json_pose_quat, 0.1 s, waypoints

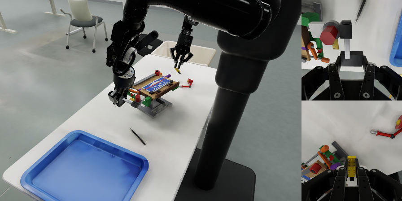R 323 -138 147, 2 47 -88, -77 -56 -31, 17. L 388 271 161, 31 -15 -94, 5 99 -15, 50. Camera -76 807 677, 41 -69 -60, -86 -52 1
{"right": {"position": [0.323, -0.138, 0.147], "rotation": [0.222, -0.878, 0.414, 0.095], "gripper": 0.017}, "left": {"position": [0.388, 0.271, 0.161], "rotation": [0.156, 0.011, 0.985, -0.077], "gripper": 0.050}}

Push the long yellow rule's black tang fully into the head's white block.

{"right": {"position": [0.335, -0.139, 0.173], "rotation": [0.257, -0.817, 0.510, 0.078], "gripper": 0.000}, "left": {"position": [0.397, 0.217, 0.173], "rotation": [0.143, 0.067, 0.985, -0.063], "gripper": 0.007}}
